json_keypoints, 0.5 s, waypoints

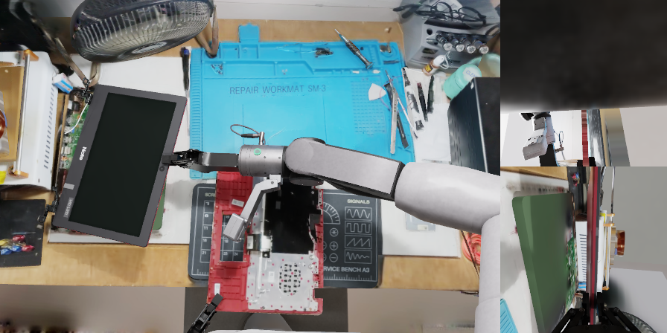R 361 206 101, 6 97 -22, 5 21 98, 8. L 108 111 32, 83 -56 -5, -4 3 -100, 7. Camera 163 52 987, 21 1 -98, 2 -100 0
{"right": {"points": [353.5, 89.1, 127.4, 360.0, 203.1, 87.8, 361.3, 209.1, 115.0]}, "left": {"points": [9.0, 177.6, 37.9, 107.9, 111.0, 18.7, 108.9, 110.2, 45.6]}}

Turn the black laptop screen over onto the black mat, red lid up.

{"right": {"points": [353.5, 88.9, 130.5, 360.4, 204.0, 95.8, 361.3, 208.1, 115.4]}, "left": {"points": [10.9, 177.3, 40.6, 110.3, 110.6, 27.2, 110.7, 110.2, 47.2]}}
